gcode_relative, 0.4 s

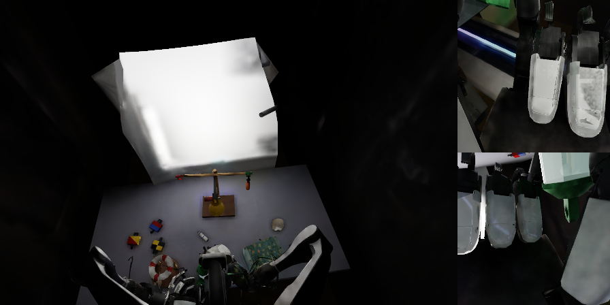R 235 73 62, -27 88 -39, -95 -30 -1, 46, tips 43 102 67, 45 31 75, 27 72 3, 40 72 -13, 54 69 -27. L 194 106 21, 59 -39 -71, -56 -83 0, 38, tips 30 -95 68, 27 -31 71, 28 -67 7, 43 -64 -4, 59 -60 -15. Camera -71 -33 1175, 65 -4 -76, -9 -100 -3

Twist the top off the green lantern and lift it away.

T1 G91 G1 X0.0 Y0.0 Z0.0 A0.0 B0.0 C0.0 S26.2
T2 G91 G1 X0.4 Y-0.7 Z-6.1 A0.0 B0.0 C0.0 S0.0
T2 M100 (thumb) 0.2 6.2 -1.5
T2 M100 (index) 0.6 -4.6 -1.4
